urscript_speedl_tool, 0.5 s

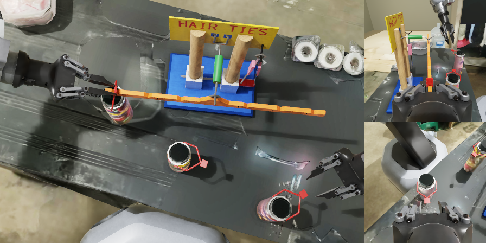R 277 933 73, -44 87 -21, -46 -2 89, 39. L -142 869 264, 91 41 -10, -10 -1 -99, 15. Camera 1134, 0 98 22, 100 0 0

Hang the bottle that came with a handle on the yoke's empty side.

speedl(in_tool([-0.007, -0.007, 0.003, 0.06, -0.03, -0.06]), a=5) # right
rq_move(149) # right
speedl(in_tool([0.000, 0.000, 0.000, 0.00, 0.00, 0.00]), a=5) # left
rq_move(255) # left
